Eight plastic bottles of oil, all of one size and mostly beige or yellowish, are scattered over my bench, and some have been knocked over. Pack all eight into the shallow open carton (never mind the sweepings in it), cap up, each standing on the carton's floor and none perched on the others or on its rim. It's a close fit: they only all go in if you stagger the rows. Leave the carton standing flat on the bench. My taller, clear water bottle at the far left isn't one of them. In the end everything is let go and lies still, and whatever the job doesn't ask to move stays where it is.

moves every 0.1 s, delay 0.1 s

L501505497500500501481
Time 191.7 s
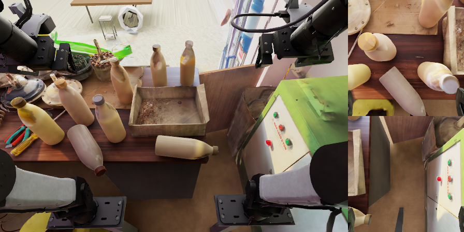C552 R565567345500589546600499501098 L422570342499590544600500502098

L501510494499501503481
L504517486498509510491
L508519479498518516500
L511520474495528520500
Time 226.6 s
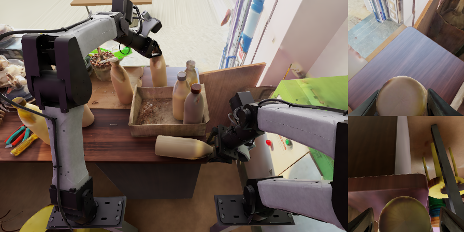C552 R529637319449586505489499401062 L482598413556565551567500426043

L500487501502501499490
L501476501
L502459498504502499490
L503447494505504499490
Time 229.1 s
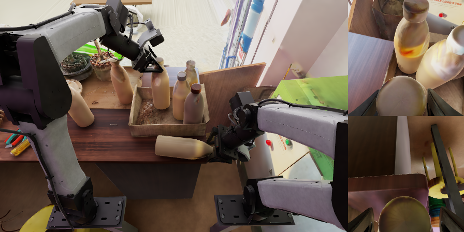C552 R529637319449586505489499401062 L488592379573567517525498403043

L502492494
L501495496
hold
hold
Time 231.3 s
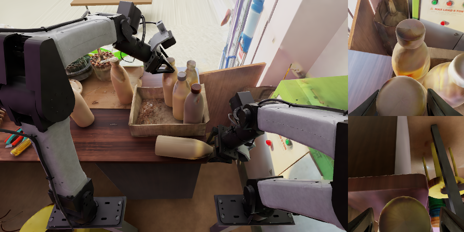C552 R529637319449586505489499401062 L498593380576562520521505402043

L500513503496498502490
L500513503496498502490
L500513503496498502490
L500512503497498502490
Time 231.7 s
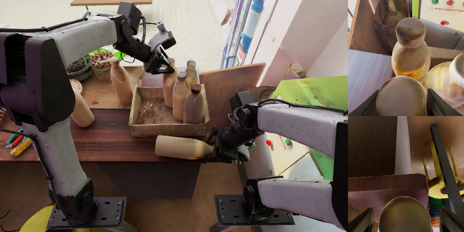C552 R529637319449586505489499401062 L498594380576562520522504402043

L500508502
L499504501
R500500500500500500460 L500502501499500500518
R500500500500500500460 L500502500499500500518
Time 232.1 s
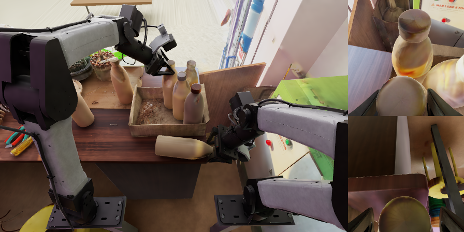C552 R529637319449586505489499401054 L498596381574564519523503403043

R500500500500500500460 L500501500500500500516
R500500500500500500460
R500500500500500500460
hold
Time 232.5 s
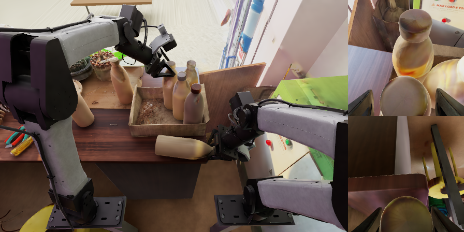C552 R529637319449586505489499401045 L498596381574564520523503403059

R501490504502500499490 L498489500501501500500
R501479508504501499490 L496478501502501499500
R501463512507501495490 L485461501501497499500
R501450516511500492490 L474449502501493500500
R492437520518496488490 L453457496496485502514
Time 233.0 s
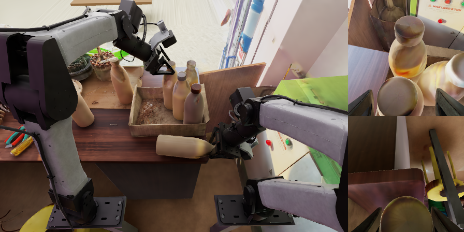C552 R530632319454589504490500401045 L496592379574566517524499403059

R485431522524493486490 L435464491493477504514
R480429525527493484490 L424469485492471505507
R480431527528494483490 L420472481493468506500
R481434531529495482490 L419481478492466507500
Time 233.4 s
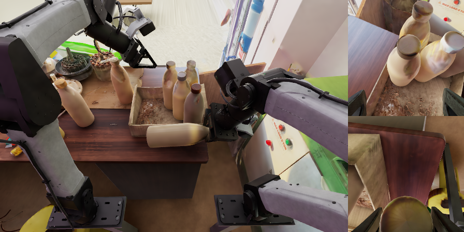C552 R523611324466592520506523403045 L478583375567570525544490411073

R482437534529495481490 L418488477492465508500
R483441538529495478490 L419493475492464509500
R483442540530495476490 L419495474492463509500
R484446543530494474490 L420497473493463510500
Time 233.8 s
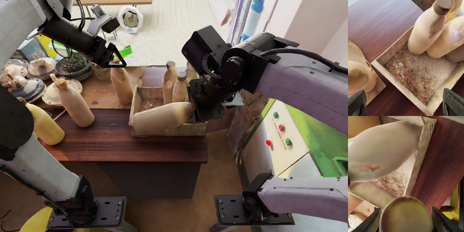C552 R513593333480589541524545414045 L452579367550577539573486434073

R485448545530494471490 L420498472493462511500
R485455544527493468490 L421501470494462511500
R485460543525492465490 L421502469494462511500
R485469538521491462490 L428503472495466510500
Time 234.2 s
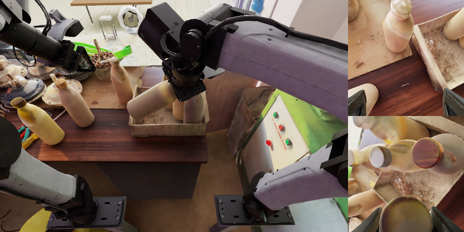C552 R504580345498579562548555432045 L428579359526584548594489467073

R485475534518490460490 L435503476496469510500
R484483528515490459490 L452509483497477508500
R484489523512490459490 L464512490499483507500
R486495517509490461490 L478513494499490505500
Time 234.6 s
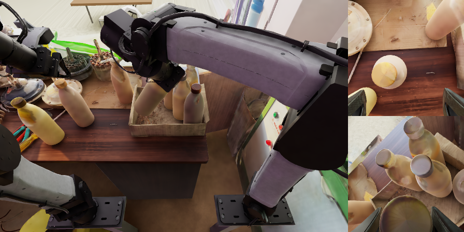C552 R495578354517567572575538446045 L411582354506587549600495495073

R486498513507491464490 L487511495499494503500
R490504508505492469490 L492504495500496503500
R492511506504493472490 L493499495500496503500
R498513504504496481490 L493496495501497503500
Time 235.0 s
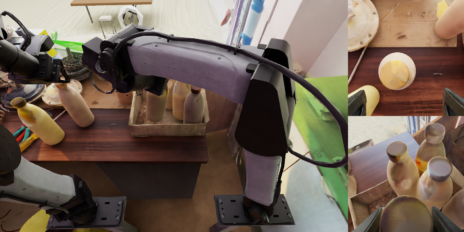C552 R489584356531558576590509457045 L408587354504588548600496499073

R504516502504498488490 L493496495501497503500
R507512502504499493490 L493496495501497503500
R507507501504500495490 L493496494501497503500
R506497501505500497490 L494495495501497503500
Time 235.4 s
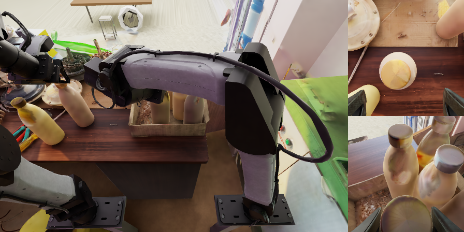C552 R488592356534555576592498460045 L408587354503588548600497500073

R505492502505501498490 L495496497
R505490502505501498490 L497498498
R505489502505501498490
R505489502505501498490
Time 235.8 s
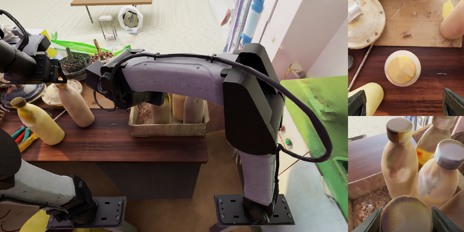C552 R488594356534555576592498460045 L407586353500587549600499502073

R505489502505500498490
R504490501504500498490
R503492500503500499490
R502493500
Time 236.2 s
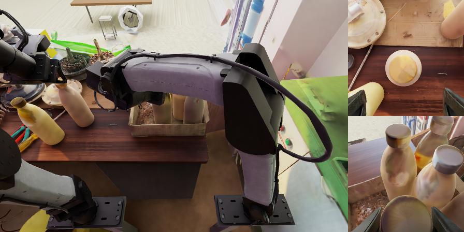C552 R489593357536552577591497460045 L406586353499587549600499503073

R502494500
R501495499
R501496499
hold
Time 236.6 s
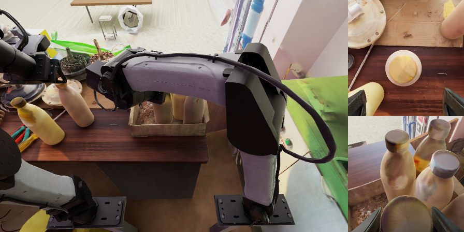C552 R489591357536551578591497460045 L406586353499587549600499503073

hold
hold
hold
R502501499
R503501498
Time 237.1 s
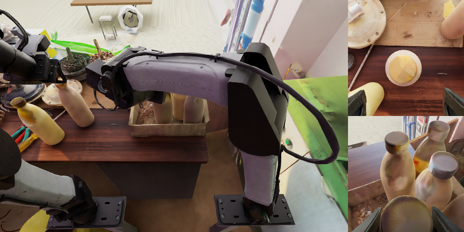C552 R490591357536551578592497460045 L406586353499587549600499503073

R508502496
R511502494499500502490
R514503493
R514504493
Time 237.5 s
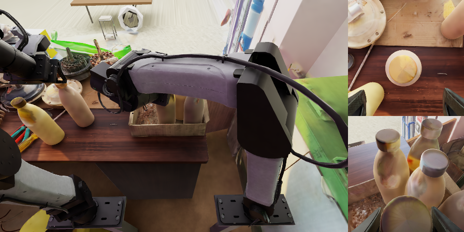C552 R493591355536551578592497460045 L406586353499587549600499503073

R514507493 L500506503
R514508494 L499512506499500500500
R512509495 L500523512498500500491
R510508496 L500531517498500499491
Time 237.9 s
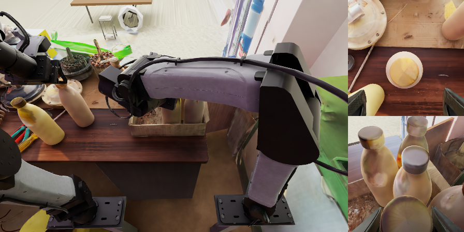C552 R498592352535551579592498460045 L406587354499587550600500503071

R506508498 L500534516497500499491
R502508500 L503532514496501499500
R500507501 L505522510497501500500
R500506501 L504515508
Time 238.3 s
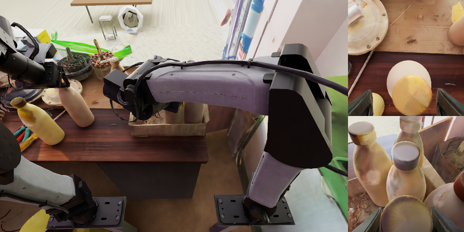C552 R500594351535551579592498460045 L404595358498586551600500504061

R500505501 L504512505
R500505501 L503511504
R500504501 L504510503497501499500
R500504501 L504509504497502499500
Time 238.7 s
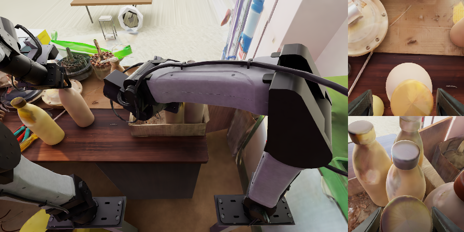C552 R500594351535551579592498460045 L405596358498586551600500504061

R500504501 L504509504
R500504501 L504509504
R500503501499500500516 L503506503498501500460
R500503500499500500516 L502502502500501500460
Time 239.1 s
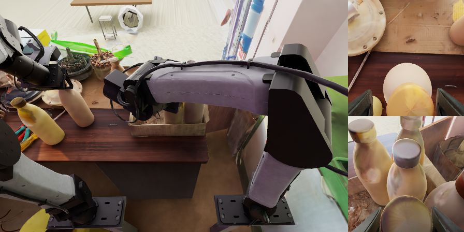C552 R499594351535551579592498461045 L405598359499587549600499504052

R500502500499500500514 L500501501500500501460
R500502500 L500501501500500500460
R500502500 L500501501500500500460
R500502500
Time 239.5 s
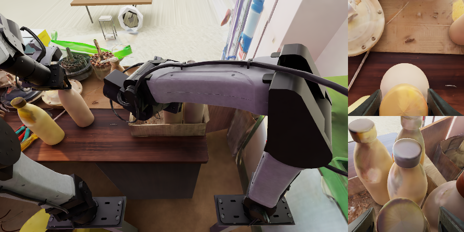C552 R499594351534551579592499461059 L406598359499587549600500503043

R498493499500500501500 L499491502
R496483498501501503500 L498481502501499501490
R494471493498499503500 L503468503500497501490
R492461489495498503500 L509455504501495501490
R503464489487494502500 L527445507503495501490
R514469491481490503500 L542442507504496501490
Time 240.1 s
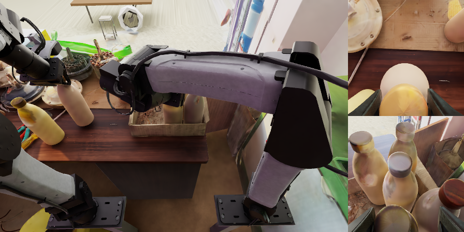C552 R501586349536554576592493461059 L409591359499590544600499504043

R534477494476487502514 L556447506504496500490
R548479498473485502514 L560451506505495500490
R553486498473483503507 L562458504505494499490
R551493499473480504500 L563462503505494498490
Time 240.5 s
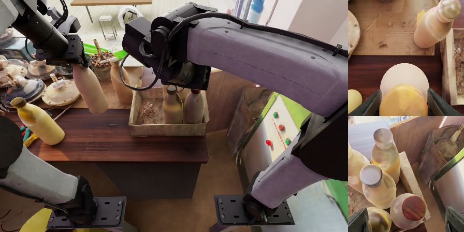C552 R515578349530571564594489468073 L430577362500589545600500500043

R548495500476478505500 L565468503505493497490
R546494501479476507500 L566472504505493496490
R545494501483478507500 L564484506506492496490
R544492502487481508500 L561493508507491496490
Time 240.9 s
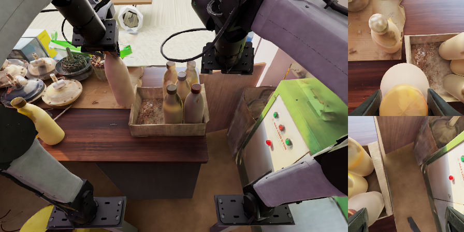C552 R538576351520585548597489479073 L457570363504588547600497497043

R537495501491486506500 L550516508504491500490
R531497503494489505500 L541533508502492504490
R519499502497492503500 L525543505500493506490
R511500503499495502500 L516546503498494506490
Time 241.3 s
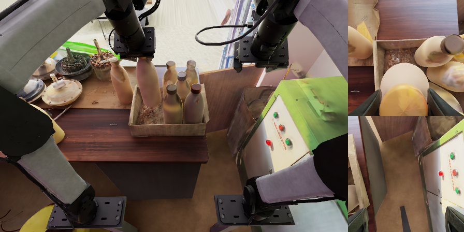C552 R555576352515590540598491485073 L477578365503587549600497498043

R502500503499496502500 L505532502500495504490
R497499503500497503500 L500521500502496502490
R495499503500497503500 L496510500503497502490
R495499503500497503500 L495502499503497501490
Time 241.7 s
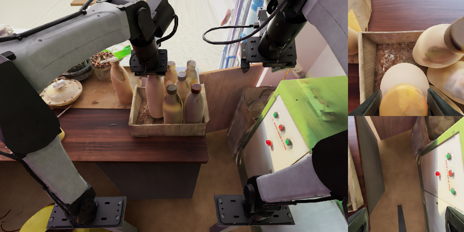C552 R558576352514591539599490487073 L482593365499589546600501501043

R495499503500498502500 L495493500504498500490
R495499503500498502500 L495489501505498500490
R496499503 L495488500504498500490
R497499503 L495486500504498500490
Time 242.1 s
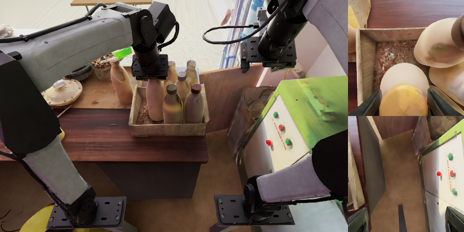C552 R558576352513591539599491488073 L482595365498589545600502501043

R498499503 L495486500504498500490
R499500502 L495486500504498500490
L495487500504499500490
L496487499504499499490
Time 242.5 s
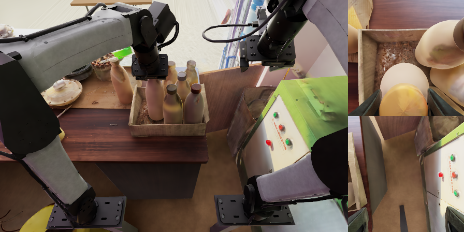C552 R557575352511591540599493489073 L481595366497589546600502502043

L498490499
L499496500
hold
L501502500
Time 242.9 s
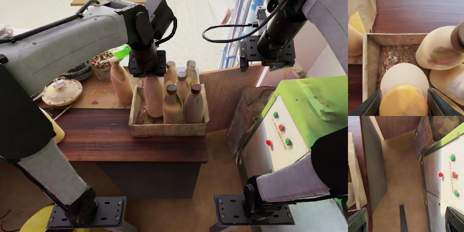C552 R557575353511591540599493489073 L480592365497587549600501503043

L501502500
L501502500
hold
L500502500
hold
L500502500
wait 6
L503502500
L506503500500499500490
L514508499
L519513499
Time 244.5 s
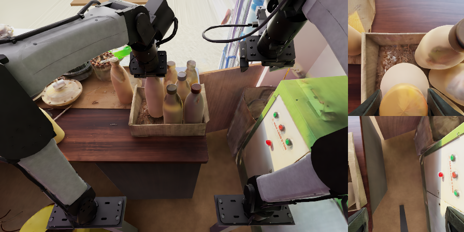C552 R557575353511591540599493489073 L481592365498587550600501503043

L519515499499500500490
L516516499
L508513500
L504510501500499501490
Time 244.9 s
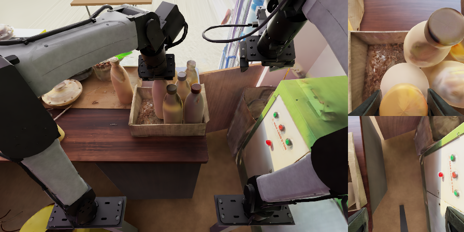C552 R557575353511591540599493489073 L488594364500587550600499502043

L501508501
L501507501
L501504501
L501503501
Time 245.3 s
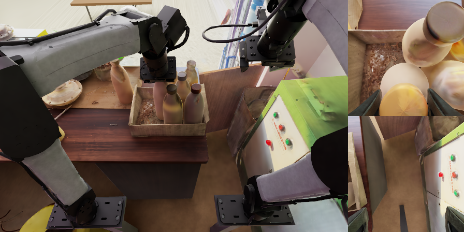C552 R557575353511591540599493489073 L488595364499586550600499502043

L501503501
L501503501
L501503501
L501503501
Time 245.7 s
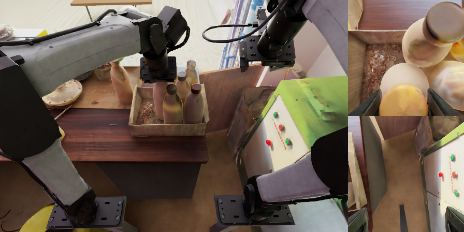C552 R557575353511591540599493489073 L488596364499586550600500503043

L500502501499500500518
L500500500500500500518
L500499500500500500515
hold
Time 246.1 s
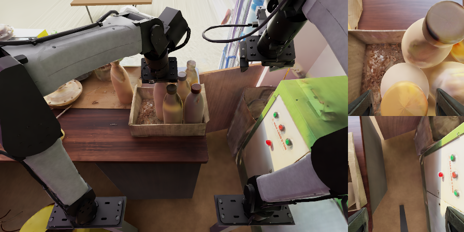C552 R557575353511591540599493489073 L488596364499586550600500503059

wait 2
L500490499
L501480499501500499500
L501467499
L499461498502500499500
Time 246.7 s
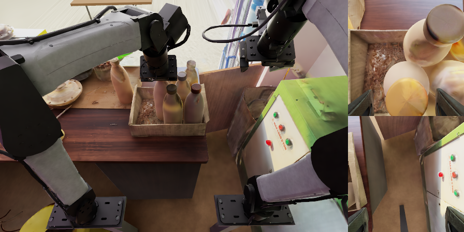C552 R557575353511591540599493489073 L488593364498587550600500503059

L486460503503497500514
L475463508505495501514
L455478517505490503507
L437489524505486504500
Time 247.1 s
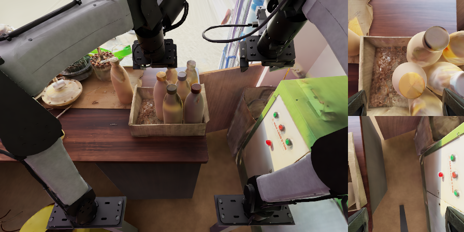C552 R557575353511591540599493489073 L484582364497585552600500506073

L426494527507484504500
L424496525508484504500
L429500521507486503500
L436504519506488502500
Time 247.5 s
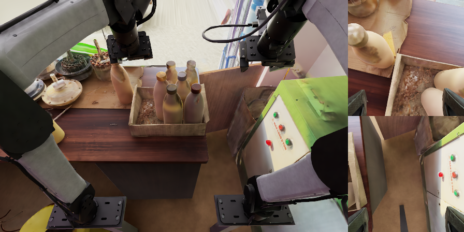C552 R557575353511591540599493489073 L463581374485581556597501525073

L453512515504492502500
L467517512502495502500
L482514505
L488510502500499501500
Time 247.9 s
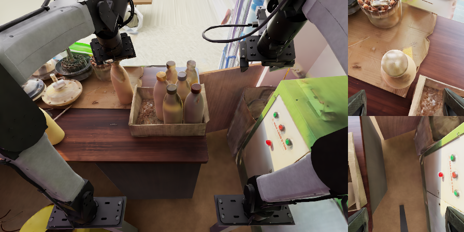C552 R557575353511591540599493489073 L449586381478578558593499536073

L492506500
L492504499
L493502498
L493501498
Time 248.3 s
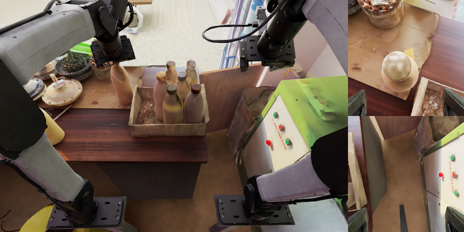C552 R557575353511591540599493489073 L449588381478578559593499536073

L493501498
L493501498
L494500499
L497498499
L499497499
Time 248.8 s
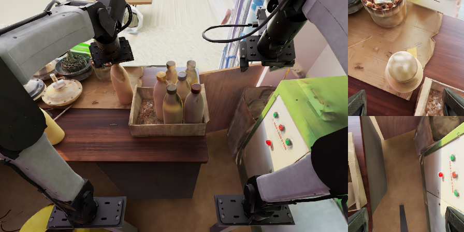C552 R557575353511591540599493489073 L447589381477578557593501537073

L500497499
L500497499
L500498499
hold
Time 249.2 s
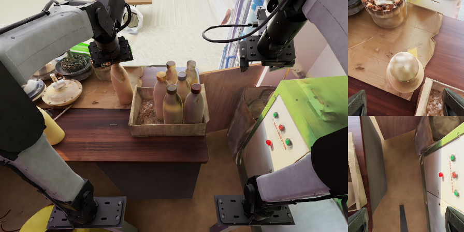C552 R557575353511591540599493489073 L447588381477578558593501537073

hold
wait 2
L500505504500501499500
L500511508499502499500
L497519513499502500492
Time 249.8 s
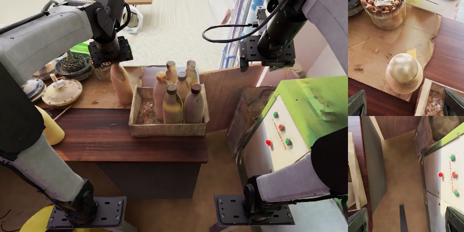C552 R557575353511591540599493489073 L447588382478577559593499536073

L495526518498501500492
L494530518497500501492
L494533516496500501495
L496527511496500501500
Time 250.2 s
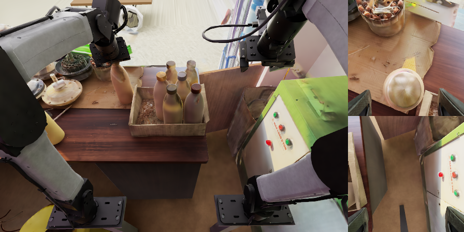C552 R557575353511591540599493489073 L444592387478576562593497537063

L497521508496500501500
L499516505496500501500
L501515504496501501500
L502514503497501501500
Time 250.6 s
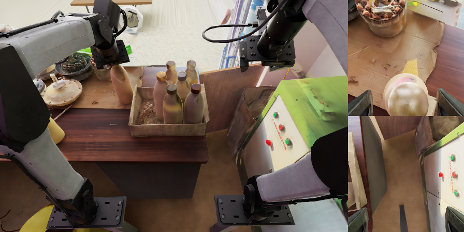C552 R557575353511591540599493489073 L443594389478576561593497537061

L501513503497500501500
L501514502496500501500
L501513502496500501500
L501511502497500501460
